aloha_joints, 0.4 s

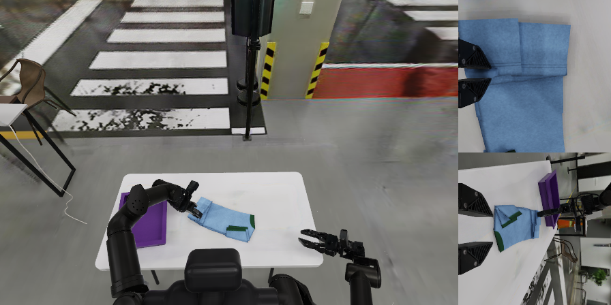R joints 25 -51 -22 -78 -42 -18 83, 330 -416 174, 44 85 -28, 89 -46 1, 34. L joints 79 158 44 -69 130 41 -5, 505 104 52, 4 -33 -94, -45 -85 28, 12. Camera -105 -48 1313, 65 -2 -76, -2 -100 0
[1.374, 2.757, 0.773, -1.208, 2.266, 0.712, -0.082, 0.12, 0.444, -0.888, -0.391, -1.363, -0.735, -0.306, 1.442, 0.33]

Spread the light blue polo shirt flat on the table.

[1.326, 2.777, 0.774, -1.202, 2.264, 0.782, -0.098, 0.00, 0.444, -0.888, -0.391, -1.363, -0.735, -0.306, 1.442, 0.33]
